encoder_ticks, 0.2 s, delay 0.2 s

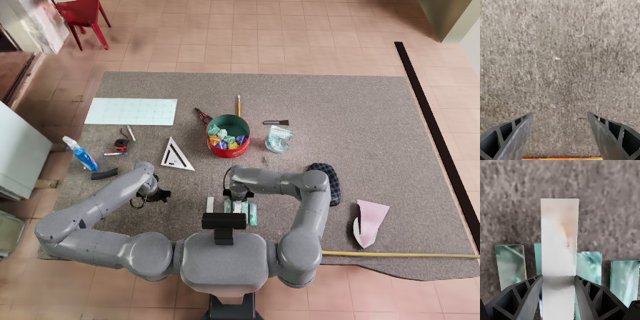R joints -19 -66 -18 -90 155 13 -65, 357 -31 39, 1 -1 -100, -6 -100 1, 27. L joints 0 -9 23 -114 -143 50 56, 302 321 136, 0 0 -100, 0 -100 0, 50. Camera -151 -35 1303, 50 0 -86, 1 -100 1
1836,1299,1848,1024,3812,2192,1305,27,2050,1947,2309,749,424,2620,2685,50

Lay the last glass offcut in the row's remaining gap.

1824,1145,1856,1059,3848,2123,1259,15,2050,1947,2309,749,424,2620,2685,50
